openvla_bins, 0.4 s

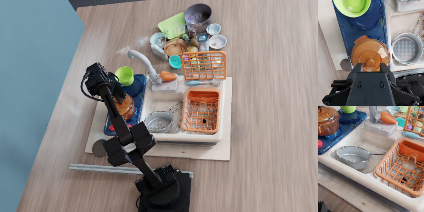R -137 -22 950, 24 47 85, 93 15 -34, 32. Camera 976, -25 -48 -84

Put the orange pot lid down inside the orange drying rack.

132 134 138 128 128 128 0
